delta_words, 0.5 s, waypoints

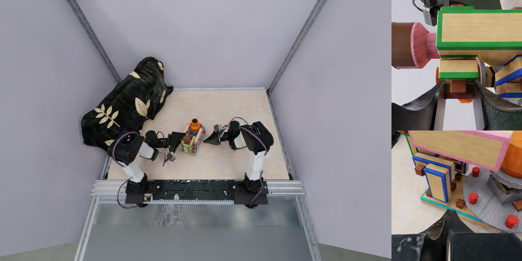R 41 905 416, -99 4 -10, -10 1 100, 1. L -86 835 417, 100 0 3, 0 100 0, 31. Camera 979, -2 88 48, 100 2 0

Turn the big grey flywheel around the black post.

R left 23 up 1 away 11 cw 4 tipright 1 open 1 L close 31
